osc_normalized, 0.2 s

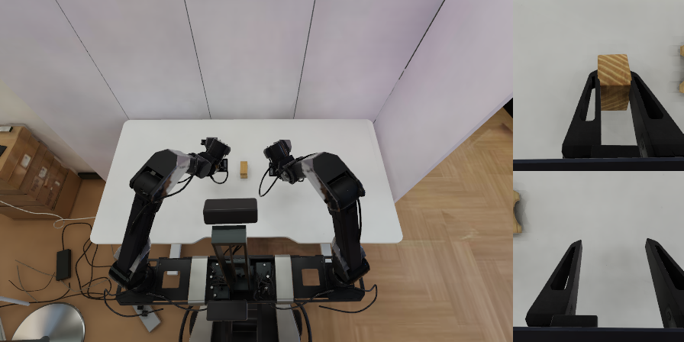R 380 -155 125, 57 0 -82, -1 -100 0, 53. L 423 104 89, 58 -1 -82, -2 -100 0, 24. Camera -154 -50 1036, 50 -1 -87, -2 -100 0

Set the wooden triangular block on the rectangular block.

[-0.006, -0.056, 0.000, -0.001, 0.000, -0.005, -0.11, -0.023, -0.135, -0.004, -0.001, -0.001, -0.013, 0.80]
